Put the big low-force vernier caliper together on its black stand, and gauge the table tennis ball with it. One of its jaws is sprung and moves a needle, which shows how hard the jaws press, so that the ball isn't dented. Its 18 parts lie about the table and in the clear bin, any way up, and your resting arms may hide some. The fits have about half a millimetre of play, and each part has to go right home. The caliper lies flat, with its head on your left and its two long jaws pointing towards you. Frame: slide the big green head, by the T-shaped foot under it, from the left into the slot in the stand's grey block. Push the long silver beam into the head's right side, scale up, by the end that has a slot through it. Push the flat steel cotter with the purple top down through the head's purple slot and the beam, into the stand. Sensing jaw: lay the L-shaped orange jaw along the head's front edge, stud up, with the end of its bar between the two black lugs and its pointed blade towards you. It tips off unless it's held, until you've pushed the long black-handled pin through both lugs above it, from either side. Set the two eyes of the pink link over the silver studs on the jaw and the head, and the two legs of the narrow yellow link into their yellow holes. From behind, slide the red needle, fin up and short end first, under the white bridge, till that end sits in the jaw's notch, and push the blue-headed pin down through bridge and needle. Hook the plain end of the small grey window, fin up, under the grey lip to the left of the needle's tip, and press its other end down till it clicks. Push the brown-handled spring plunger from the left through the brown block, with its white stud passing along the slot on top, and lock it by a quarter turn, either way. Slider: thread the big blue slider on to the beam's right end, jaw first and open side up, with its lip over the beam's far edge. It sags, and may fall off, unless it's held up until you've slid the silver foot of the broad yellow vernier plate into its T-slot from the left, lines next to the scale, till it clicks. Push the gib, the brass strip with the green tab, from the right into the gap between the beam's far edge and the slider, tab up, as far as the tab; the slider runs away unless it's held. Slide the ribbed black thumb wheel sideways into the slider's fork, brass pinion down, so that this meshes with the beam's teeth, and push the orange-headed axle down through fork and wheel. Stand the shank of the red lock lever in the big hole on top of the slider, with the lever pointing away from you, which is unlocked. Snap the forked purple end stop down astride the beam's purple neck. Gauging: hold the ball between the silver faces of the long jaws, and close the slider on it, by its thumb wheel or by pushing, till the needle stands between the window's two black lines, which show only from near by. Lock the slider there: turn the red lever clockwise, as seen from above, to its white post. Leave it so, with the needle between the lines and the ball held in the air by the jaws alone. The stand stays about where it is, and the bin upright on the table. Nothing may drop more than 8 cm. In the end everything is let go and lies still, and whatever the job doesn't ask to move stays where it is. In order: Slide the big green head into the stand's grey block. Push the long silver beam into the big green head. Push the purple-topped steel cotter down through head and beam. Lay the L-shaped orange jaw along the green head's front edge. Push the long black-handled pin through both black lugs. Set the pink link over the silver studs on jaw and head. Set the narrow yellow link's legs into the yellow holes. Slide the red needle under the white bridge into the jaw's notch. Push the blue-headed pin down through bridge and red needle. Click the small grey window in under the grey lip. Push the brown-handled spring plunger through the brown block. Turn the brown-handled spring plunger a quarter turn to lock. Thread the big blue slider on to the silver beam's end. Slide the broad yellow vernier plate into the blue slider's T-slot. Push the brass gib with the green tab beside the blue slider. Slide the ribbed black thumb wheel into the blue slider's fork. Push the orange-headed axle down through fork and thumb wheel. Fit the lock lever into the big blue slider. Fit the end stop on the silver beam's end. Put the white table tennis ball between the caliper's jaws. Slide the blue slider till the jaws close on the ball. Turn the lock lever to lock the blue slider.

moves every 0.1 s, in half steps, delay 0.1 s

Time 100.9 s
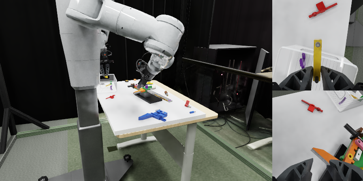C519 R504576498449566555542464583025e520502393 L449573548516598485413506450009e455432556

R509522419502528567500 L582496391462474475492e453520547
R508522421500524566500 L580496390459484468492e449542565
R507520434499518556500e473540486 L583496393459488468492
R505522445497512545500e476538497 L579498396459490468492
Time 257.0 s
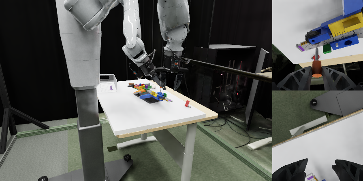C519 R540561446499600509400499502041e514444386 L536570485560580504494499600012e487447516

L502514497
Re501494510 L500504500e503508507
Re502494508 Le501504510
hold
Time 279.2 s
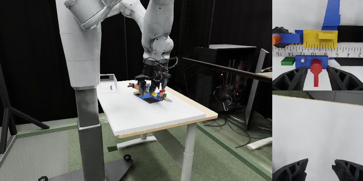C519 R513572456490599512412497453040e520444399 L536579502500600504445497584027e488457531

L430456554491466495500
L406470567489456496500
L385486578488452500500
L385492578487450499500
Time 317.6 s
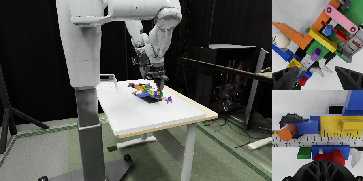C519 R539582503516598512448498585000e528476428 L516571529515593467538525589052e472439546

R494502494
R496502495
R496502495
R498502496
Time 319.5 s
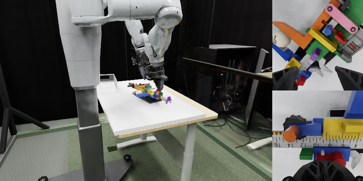C519 R538581502516598511447499585000e528475427 L516571529515593467538525589052e472439546

R494414499
R495410501505500499540
R496420500505500499540e501472463
R498442499504500498535e500486472
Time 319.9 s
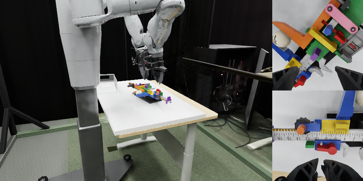C519 R535565499516598511447499585029e528467422 L516571529515593467538525589052e472439546

R498460503503500499515
R502478504
R508488507
R506494506
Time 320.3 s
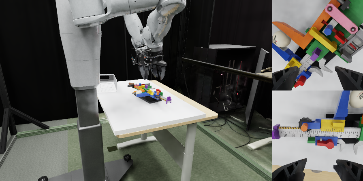C519 R534561499515598512447498585044e528466419 L516571529515593467538525589052e472439546

R506494506
R506494506
R506494506
R506494506
R502494504
R503496502
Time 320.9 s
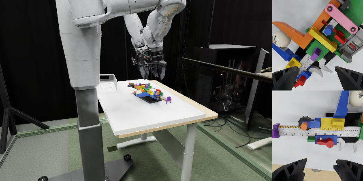C519 R535561500516598512447498585044e528466419 L516571529515593467538525589052e472439546

hold
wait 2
L493492508
L489482514
L481466528
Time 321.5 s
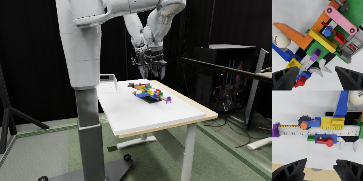C519 R535560500516598512447498585044e528466419 L516571529515593467538525589052e471438546

L472454539
L471454541500498500508
L474458536500498500508
L483470525500500500505
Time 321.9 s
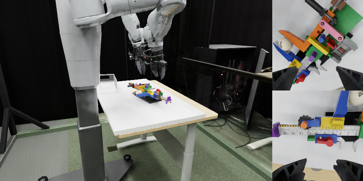C519 R535560500516598512447498585044e528465419 L510562536515593467538525589057e465432547

L488480516
L493490508
L496496502
hold
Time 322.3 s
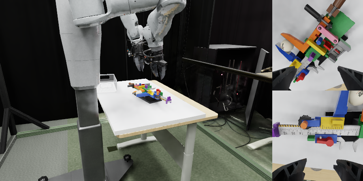C519 R535560500516598512447498585044e528465419 L509559539515593467539525589060e461429547

hold
hold
hold
hold
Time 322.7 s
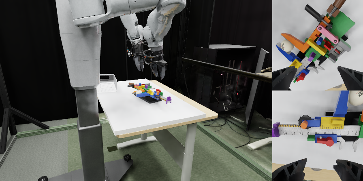C519 R535560500516598512447498585044e528465419 L508559539515593467539525589060e461429547

hold
hold
hold
hold
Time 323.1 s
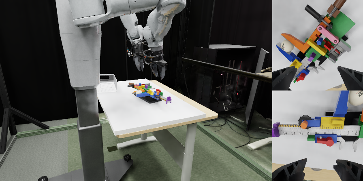C519 R535560500516598512447498585044e528465419 L508559539515593467538525589060e461429547

hold
hold
hold
hold
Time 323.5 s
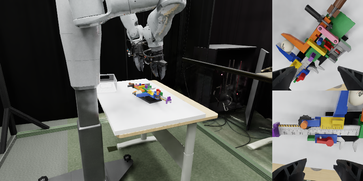C519 R535560500516598512447498585044e528465419 L508559539515593467538525589060e461429547

done
